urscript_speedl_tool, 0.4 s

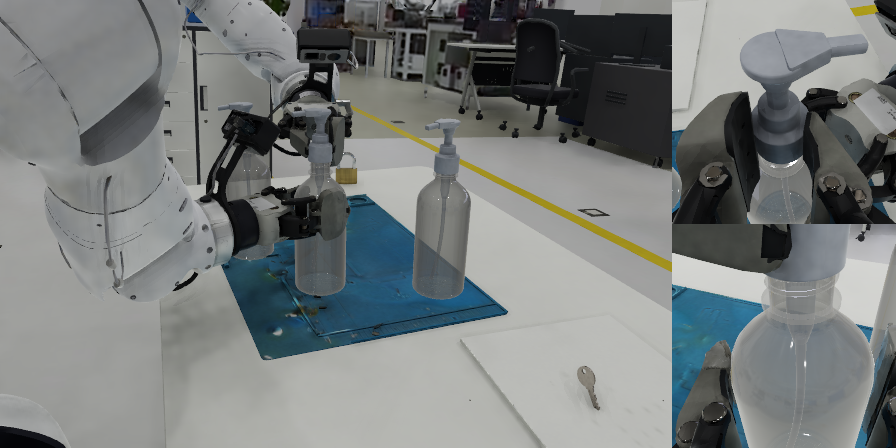R -15 237 687, 77 -1 64, 64 0 -77, 70. L -20 168 689, 13 17 -98, -99 -3 -13, 29. Camera 355, 0 36 93, 100 0 0

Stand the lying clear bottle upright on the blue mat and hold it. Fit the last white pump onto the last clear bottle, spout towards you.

speedl(in_tool([0.000, 0.000, 0.001, 0.00, 0.00, 0.00]), a=5) # right
rq_move(194) # right
speedl(in_tool([-0.026, -0.002, 0.004, 0.00, 0.00, 0.00]), a=5) # left
rq_move(255) # left
